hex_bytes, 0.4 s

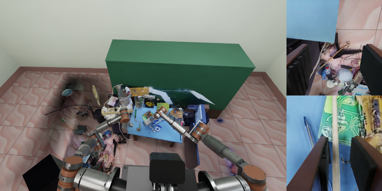R 34 1192 646, -22 92 33, 83 -1 56, 19. L -149 1121 543, 1 100 0, -7 0 -100, 44. Camera 1229, -1 78 63, 100 1 0

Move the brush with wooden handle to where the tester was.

7D48008AD7FE7F580FCD3800800800800800800620
